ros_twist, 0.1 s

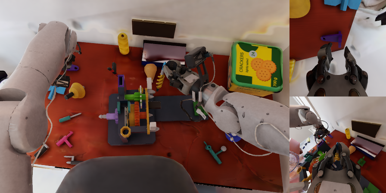R 508 -92 243, 67 72 -17, 65 -68 -34, 6. L 626 312 88, 25 31 -92, 2 95 33, 36. Camera 167 -24 852, 37 0 -93, 0 -100 0

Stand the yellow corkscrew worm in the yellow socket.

right_twist: {linear: {x: 0.005, y: 0.071, z: 0.037}, angular: {x: -0.04, y: -0.42, z: 0.51}}
right_gripper: {position: 0.000}
left_twist: {linear: {x: 0.002, y: -0.007, z: 0.006}, angular: {x: 0.00, y: 0.00, z: 0.00}}
left_gripper: {position: 0.036}
